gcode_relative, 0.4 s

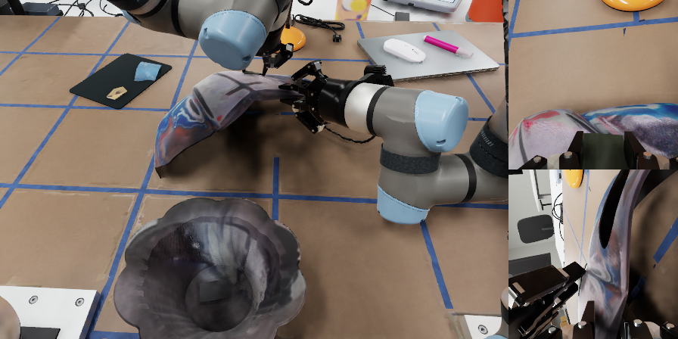R 507 -15 87, 67 66 -34, -33 -15 -93, 22. L 590 54 90, 48 12 -87, 0 -99 -14, 38. Camera -68 11 481, 68 5 -73, 6 -100 -1

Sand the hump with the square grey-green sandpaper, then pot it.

T1 G91 G1 X0.0 Y0.0 Z0.0 A0.0 B0.0 C0.0 S0.3
T2 G91 G1 X-9.0 Y9.3 Z5.2 A-2.5 B-2.5 C-0.5 S0.3
